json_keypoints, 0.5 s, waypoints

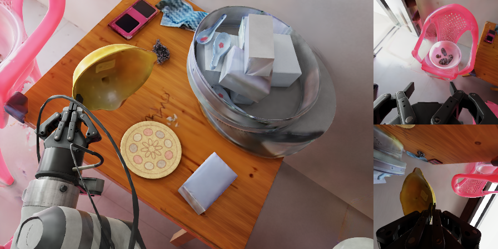R 358 62 198, 100 -2 1, 2 94 -35, 5. L 343 536 376, 44 0 -90, 0 -100 0, 88. Camera 7 -7 851, 45 -22 -86, 5 -96 27
{"right": {"points": [237.5, 63.9, 197.5, 357.3, 50.1, 202.5, 357.7, 73.5, 193.9]}, "left": {"points": [290.3, 535.3, 484.0, 342.9, 481.7, 375.8, 343.0, 589.8, 376.4]}}

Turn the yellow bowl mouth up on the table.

{"right": {"points": [237.1, 64.2, 199.2, 357.0, 60.2, 209.5, 357.1, 64.1, 189.5]}}
